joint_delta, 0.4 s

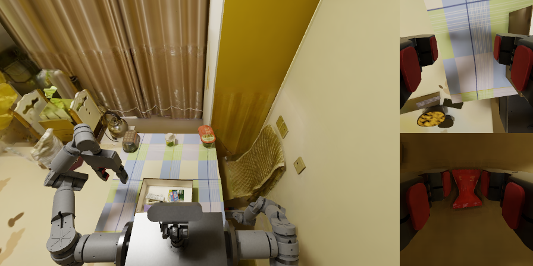R joints -58 76 116 39 -19 -27 -11, 408 -370 22, 40 -1 -92, 0 -100 1, 62. L joints -165 -61 134 -99 -80 130 -51, 400 429 668, -1 0 -100, -20 -98 0, 106. Camera -122 -49 1695, 66 -4 -75, -2 -100 3

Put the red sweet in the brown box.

R500500497510505489497508 L500500500500500500500501
